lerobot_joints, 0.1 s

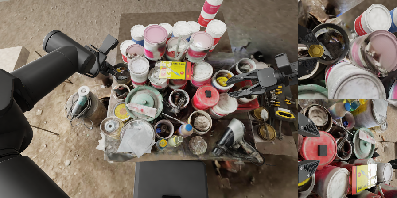R joints -33 -47 31 -101 -11 28 77, 463 -129 288, -3 71 -71, 100 4 0, 49. L joints 84 122 62 -75 76 39 -20, 546 404 194, 33 -20 -92, -53 -85 -1, 27. Camera 171 204 845, 35 2 -94, 9 -100 1
{"right_j1.pos": -33.4, "right_j2.pos": -47.0, "right_j3.pos": 31.3, "right_j4.pos": -100.9, "right_j5.pos": -11.2, "right_j6.pos": 27.5, "right_j7.pos": 76.7, "right_grip.pos": 46, "left_j1.pos": 84.3, "left_j2.pos": 122.0, "left_j3.pos": 62.4, "left_j4.pos": -75.3, "left_j5.pos": 76.0, "left_j6.pos": 39.3, "left_j7.pos": -20.2, "left_grip.pos": 25}

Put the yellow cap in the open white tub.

{"right_j1.pos": -33.4, "right_j2.pos": -47.0, "right_j3.pos": 31.3, "right_j4.pos": -100.9, "right_j5.pos": -11.2, "right_j6.pos": 27.5, "right_j7.pos": 76.7, "right_grip.pos": 46, "left_j1.pos": 80.8, "left_j2.pos": 117.4, "left_j3.pos": 59.5, "left_j4.pos": -83.7, "left_j5.pos": 67.7, "left_j6.pos": 37.0, "left_j7.pos": -25.7, "left_grip.pos": 19}
